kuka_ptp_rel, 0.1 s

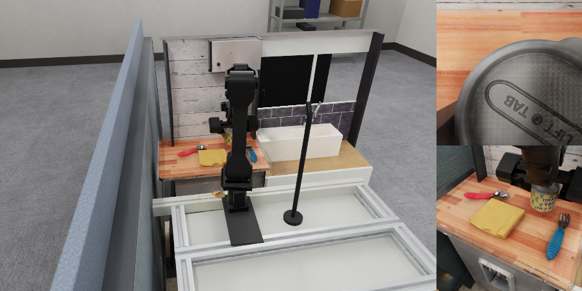R joints -11 93 50 -20 -6 -10, 357 -55 55, 46 1 -89, -1 -100 -1, 60. Camera -715 174 677, 84 -14 -52, -16 -99 0

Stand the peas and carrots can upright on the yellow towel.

PTP_REL {A1 1.02, A2 -1.99, A3 -0.14, A4 -1.80, A5 0.47, A6 0.90}
GRIP(46.0)
